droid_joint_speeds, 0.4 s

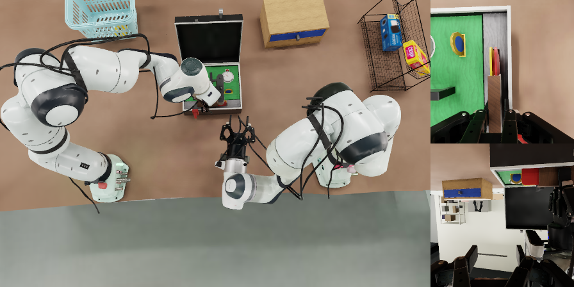R joints 79 26 30 -127 -73 68 -24, 141 -89 231, 99 -16 0, 16 99 0, 63. L joints -24 18 -37 -131 16 150 21, 261 39 94, -1 -11 -99, -100 4 1, 23. Camera -156 16 1217, 20 0 -98, -6 -100 -1

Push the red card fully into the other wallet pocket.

[0.00, 0.00, 0.00, 0.00, 0.00, 0.00, 0.00, 0.30, 0.01, -0.01, -0.01, -0.01, 0.00, 0.00, 0.00, 0.74]
